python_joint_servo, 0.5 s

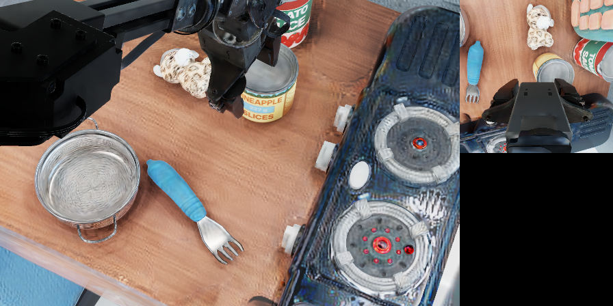R joints -1 23 14 4 43 -90, 372 -6 81, 16 0 -99, 99 -6 16, 51. Camera 22 -177 666, 41 22 -88, 47 -88 0
arm.servo_j([-0.012, 0.398, 0.246, 0.068, 0.746, -1.574])
arm.gripper.move(0.051)

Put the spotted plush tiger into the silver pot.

arm.servo_j([0.223, 0.473, 0.244, -0.086, 0.559, -1.150])
arm.gripper.move(0.052)
